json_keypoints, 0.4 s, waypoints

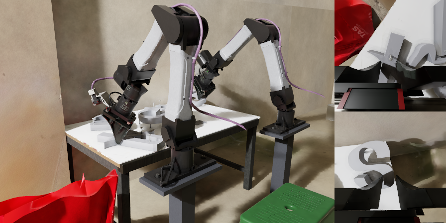R 471 -323 47, 69 -28 -67, -23 -96 17, 40. L 290 304 24, 41 32 -85, 65 -76 2, 48. Camera -538 835 378, 71 -65 -26, -67 -74 0
{"right": {"points": [388.9, -288.9, 127.8, 477.9, -294.4, 42.2, 464.3, -351.6, 52.5]}, "left": {"points": [241.1, 264.7, 126.0, 312.1, 277.7, 24.2, 268.2, 329.6, 22.9]}}

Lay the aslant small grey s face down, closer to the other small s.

{"right": {"points": [389.2, -289.5, 127.8, 473.9, -313.9, 45.8, 469.3, -333.1, 49.2]}, "left": {"points": [241.3, 264.5, 129.2, 321.1, 267.7, 28.7, 262.5, 337.3, 25.6]}}
